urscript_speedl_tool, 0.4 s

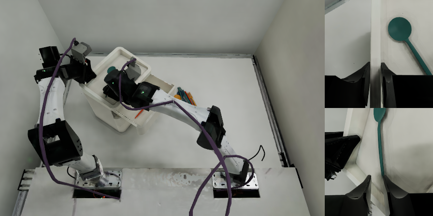R -210 692 488, -48 51 71, 69 72 -4, 17. L -293 697 575, 48 52 70, 83 -2 -56, 16. Camera 964, 2 87 50, 100 -2 0

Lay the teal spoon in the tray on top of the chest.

speedl(in_tool([0.000, -0.001, 0.001, 0.00, 0.00, 0.00]), a=5) # right
rq_move(207) # right
speedl(in_tool([0.000, 0.000, 0.000, 0.00, 0.00, 0.00]), a=5) # left
rq_move(255) # left
